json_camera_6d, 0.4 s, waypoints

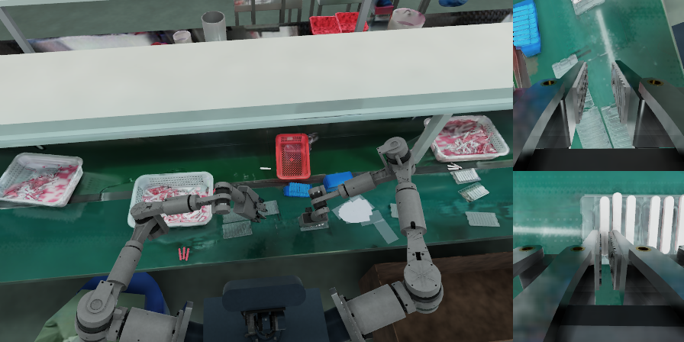R 217 232 1370, -2 30 96, 99 -12 6, 7. L 26 170 1248, 41 37 83, -17 93 -33, 21. Camera 1295, -1 -56 -83
{"right": {"position": [0.217, 0.232, 1.370], "rotation": [-0.131, -0.948, 0.291, 0.991, -0.119, 0.057], "gripper": 0.007}, "left": {"position": [0.026, 0.170, 1.248], "rotation": [0.897, 0.012, -0.441, -0.174, 0.928, -0.330], "gripper": 0.021}}

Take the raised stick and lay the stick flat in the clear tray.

{"right": {"position": [0.215, 0.231, 1.371], "rotation": [-0.128, -0.949, 0.289, 0.992, -0.117, 0.057], "gripper": 0.003}, "left": {"position": [0.026, 0.170, 1.248], "rotation": [0.897, 0.011, -0.441, -0.174, 0.928, -0.330], "gripper": 0.022}}
